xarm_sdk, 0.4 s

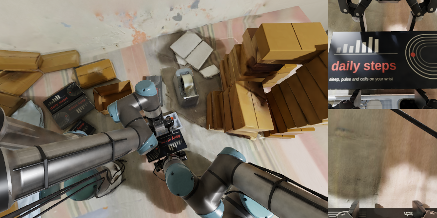R 115 1 37, 23 11 -97, -42 91 0, 87. L 226 50 33, -38 -17 -91, -42 91 0, 87. Camera 81 2 761, 37 5 -93, 7 -100 -3
right.set_servo_cartesian([114.9, 0.8, 37.4, 179.7, 14.9, -155.4])
right.set_gripper_position(847)
left.set_servo_cartesian([226.5, 49.8, 32.7, 179.7, -24.3, -155.3])
left.set_gripper_position(846)

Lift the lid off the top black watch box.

right.set_servo_cartesian([90.9, -2.5, 26.7, 179.6, 15.4, -155.9])
right.set_gripper_position(845)
left.set_servo_cartesian([197.6, 43.9, 20.2, 179.7, -24.4, -155.7])
left.set_gripper_position(850)
